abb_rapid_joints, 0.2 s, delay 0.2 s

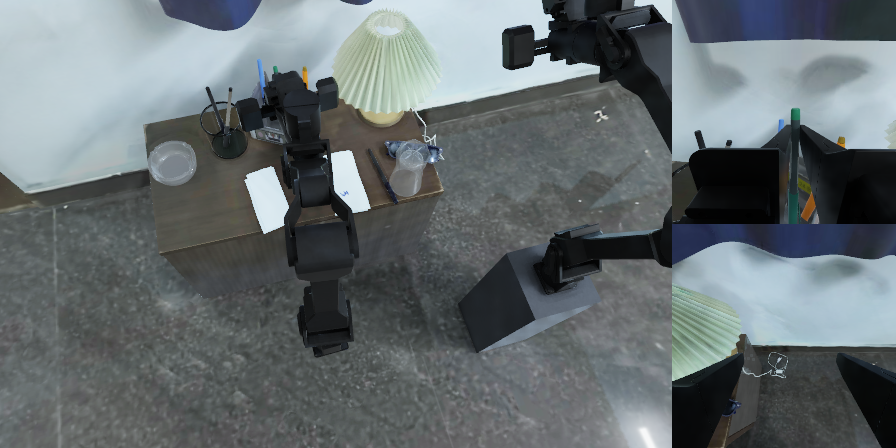R joints 0 70 75 -44 1 -1, 353 -232 284, 77 -2 -64, 0 -100 2, 86. L joints -8 93 39 47 -12 0, 462 207 178, 99 9 -12, 8 -100 -2, 7. Camera -165 266 900, 39 -11 -91, -26 -97 1
T_ROB_R: MoveAbsJ [-0.2,70.0,74.8,-44.4,0.9,-0.6], vmax, fine, tool0;
T_ROB_R: g_MoveTo 85.6;
T_ROB_L: MoveAbsJ [-7.5,93.2,38.9,47.1,-12.0,-0.4], vmax, fine, tool0;
T_ROB_L: g_MoveTo 7.1;

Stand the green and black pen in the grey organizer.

T_ROB_L: MoveAbsJ [-7.5,97.5,36.4,54.0,-12.0,-0.2], vmax, fine, tool0;
T_ROB_L: g_MoveTo 4.5;
